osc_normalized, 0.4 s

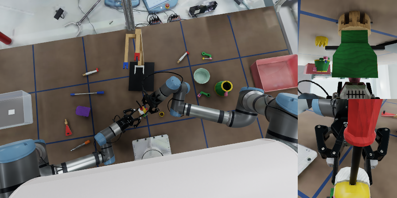R 309 3 131, -31 65 -70, 90 44 0, 46. L 294 34 147, 43 -87 -26, 90 44 -1, 45. Camera 155 -8 1347, 18 -3 -98, -18 -98 -1

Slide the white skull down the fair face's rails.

[0.000, 0.000, 0.000, 0.000, 0.000, 0.000, 0.85, -0.005, 0.001, -0.011, 0.000, 0.000, 0.000, 0.88]
